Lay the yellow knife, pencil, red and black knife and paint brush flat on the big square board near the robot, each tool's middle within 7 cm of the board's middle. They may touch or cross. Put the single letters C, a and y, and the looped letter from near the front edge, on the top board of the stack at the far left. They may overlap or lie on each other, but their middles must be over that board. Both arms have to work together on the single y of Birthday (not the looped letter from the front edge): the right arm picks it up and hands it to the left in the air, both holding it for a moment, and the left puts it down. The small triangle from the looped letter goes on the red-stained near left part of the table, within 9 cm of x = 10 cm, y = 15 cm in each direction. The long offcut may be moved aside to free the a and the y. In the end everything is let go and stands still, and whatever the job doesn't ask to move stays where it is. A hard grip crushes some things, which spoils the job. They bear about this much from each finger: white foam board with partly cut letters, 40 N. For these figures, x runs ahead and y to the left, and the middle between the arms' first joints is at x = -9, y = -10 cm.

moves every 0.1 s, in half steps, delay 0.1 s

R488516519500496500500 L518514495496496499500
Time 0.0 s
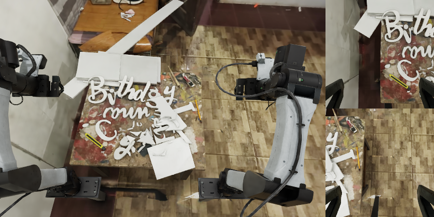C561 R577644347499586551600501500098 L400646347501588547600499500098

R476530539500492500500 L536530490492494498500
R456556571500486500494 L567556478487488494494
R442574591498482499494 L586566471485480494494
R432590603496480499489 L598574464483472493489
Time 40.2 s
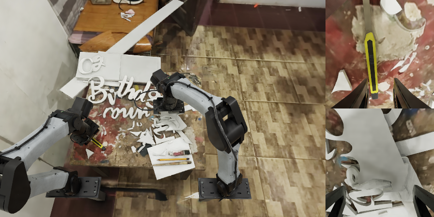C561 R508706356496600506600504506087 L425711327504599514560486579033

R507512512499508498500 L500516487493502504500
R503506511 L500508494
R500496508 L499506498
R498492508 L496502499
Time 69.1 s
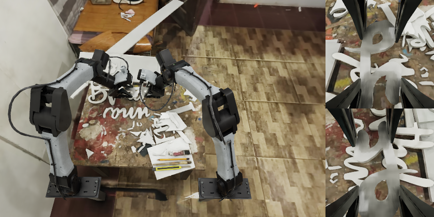C561 R481695379436576506511501599051 L465695378574567499500499400050

L499500502500500500494
L499500502500500500494
L499500502500500500504
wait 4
R500500500500498500522
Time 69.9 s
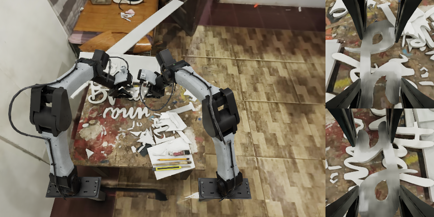C561 R481695379436577506511501599051 L465695378575567499500498400050

R498500499500498500522
R500500500500498500512
L499494502
R501502504 L499494502
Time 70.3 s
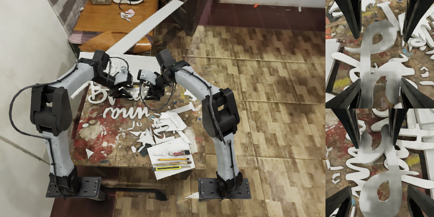C561 R481695378435576504509502600072 L465695379574567499500498400050

R501502504 L500494500
R512494503 L500496500
R524488503 L500496500
R536480504 L472494502
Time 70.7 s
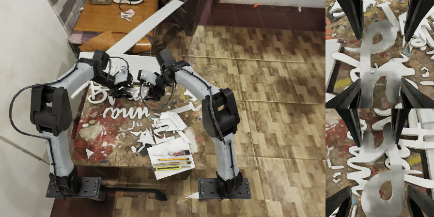C561 R482695377436577503509503600072 L465695379574567499500498400050

R546470505 L446492505
R558460500506502502500 L413490527504490499500
R566452494507500504500 L395490546507482498500
R576454489505500504500 L402496565505462497500
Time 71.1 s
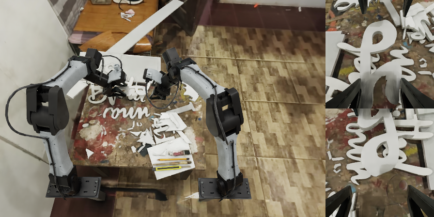C561 R490692378436577504510503599072 L453693382574567504506499400050

R578458489 L417500578503444497500
R579464488 L431506580495430496500
R577464487504496501500 L432510568483420495500
R577464487506496502500 L429498573481412494500
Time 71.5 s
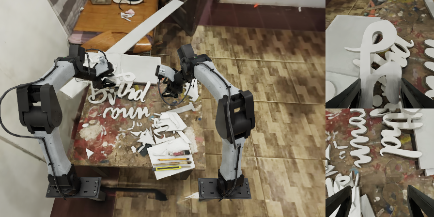C561 R502687377436577505512504599072 L441695396571565527530507405050

R574462488507496504500 L424492576483408493500
R548472491507496504500 L419490576485406494500
R523482492505494504500 L415496577485404494500
R505492491 L415498577487406494500
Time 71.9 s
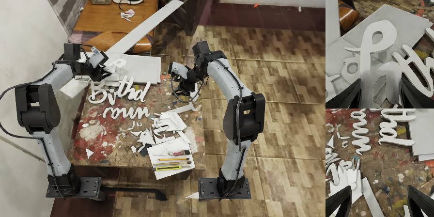C561 R513683377436576506512502599072 L431694411555565553567505426050

R500494492 L414502581490408493500
R500494494 L414510587493410494500
R500494494 L417524586493412496500
R499494496 L430546567493430496500
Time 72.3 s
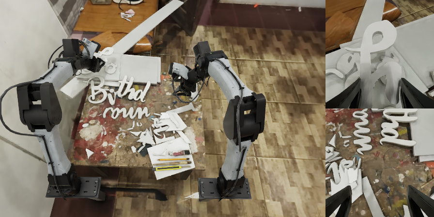C561 R513683376435576505509502600072 L418694425526566571594501465050

R501496496 L446556549496450499500
R501496496 L467562528498470499500
R501498496 L481560515498482499500
L488550505498488499500
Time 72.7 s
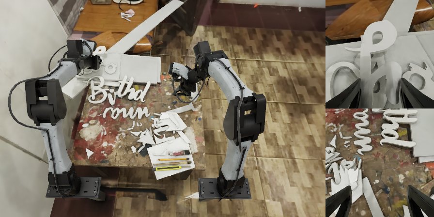C561 R513682376435576505509501600072 L412702432513566574598501482050

L492546498498492499500
L493542494496494501500
L495542490492494500500
L495538488492494500500
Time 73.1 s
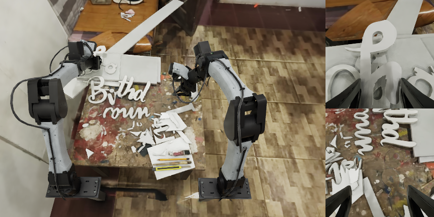C561 R513682376435576505509501600072 L412703433513565575599500483050

L495534490494494500500
L495532490494494500500
L495532488494494500500
L496528491494496500500
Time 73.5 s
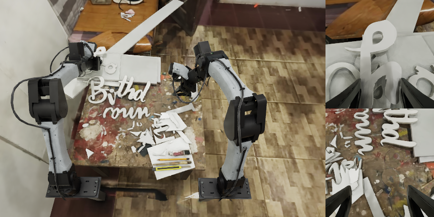C561 R513682376435576505509501600072 L412705432512566574599500484050

L497518495
L501508498
hold
hold
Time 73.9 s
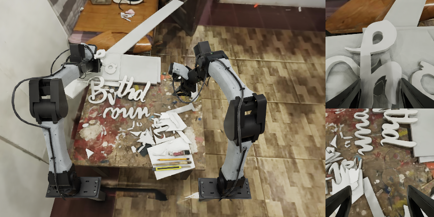C561 R513682376435576505509501600072 L411708431511567573599500486050

hold
L502500499500500500514
L502498501500500500512
L502498501500500500507
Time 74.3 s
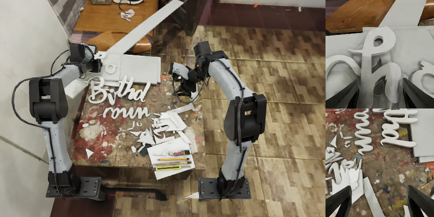C561 R513682376435576505509501600072 L411708431510567573599500486059

L502496501
L502496501
L502496501
L503476505506500500500
L501458511508500500500
L499420510516500501500
L499380510523500500500
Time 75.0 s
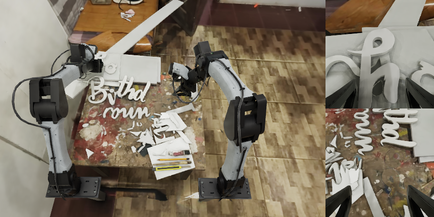C561 R513682376435576505509501600072 L412708431511567573599500486062

L483342495523500500500
L466310480523500500500
L435340452518500501500
L408386431512500501500
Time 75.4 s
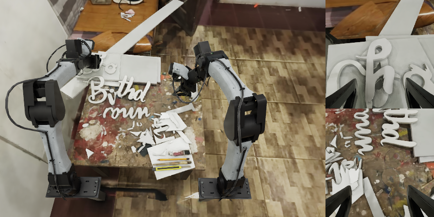C561 R513682376435576505509501600072 L411694429510564576599500486062

L391444410502502501500
L395484403494504500500
L406492402492508500500
L412484403496510501500
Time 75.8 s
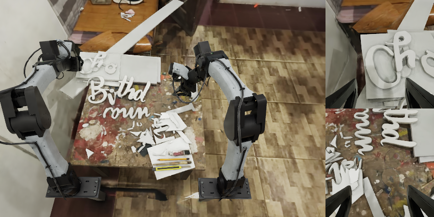C561 R513682376435576505509501600072 L390690413507568573600499491062

L445466438503512503500
L478456469510512503500
L503458490510512503500
L510462493508510500500
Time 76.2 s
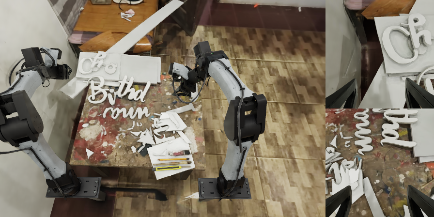C561 R513682376435576505509501600072 L382690406508569572599499490062

L506462493508508500500
L504464493508506502500
L504468495508506502500
L501480496
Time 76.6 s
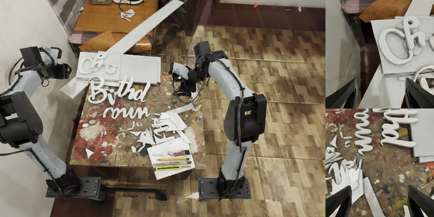C561 R513682376435576505509501600072 L383687405510568573599499487062

L501496498
L499504498
L496504499
L496504499
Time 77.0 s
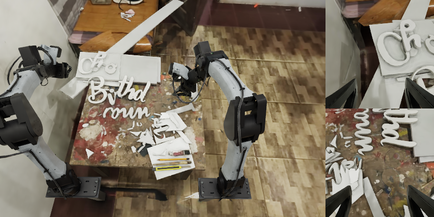C561 R513682376435576505509501600072 L384685405511567574599500485062

L496502501
L496502501
hold
hold
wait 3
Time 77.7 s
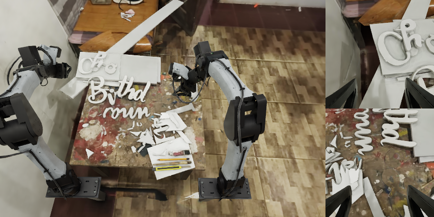C561 R513682376435576505509501600072 L383686405511567574599500485062

hold
hold
hold
hold
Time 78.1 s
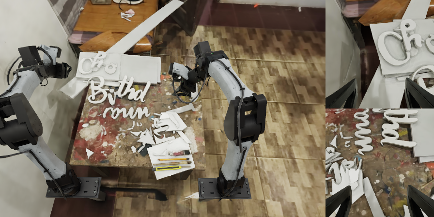C561 R513682376435576505509501600072 L383686405511567574599500485062

hold
hold
hold
hold
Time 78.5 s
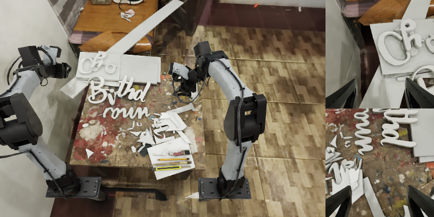C561 R513682376435576505509501600072 L383686405511567574599500485062

done
